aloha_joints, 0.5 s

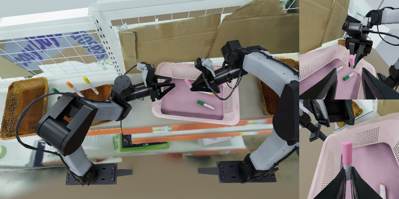R joints 7 108 76 -60 -58 -65, 315 -124 127, -12 84 -52, 92 -10 -39, 12. L joints -32 110 43 68 44 -29, 325 -28 160, 25 -97 0, -84 -21 49, 43. Camera 10 11 760, 38 6 -92, -2 -100 -7
[-0.553, 1.927, 0.743, 1.182, 0.770, -0.512, 0.44, 0.129, 1.884, 1.325, -1.040, -1.019, -1.133, 0.12]

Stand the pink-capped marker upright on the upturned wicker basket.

[-0.553, 1.927, 0.744, 1.182, 0.770, -0.512, 0.45, 0.179, 1.915, 1.359, -0.970, -1.115, -1.075, 0.00]
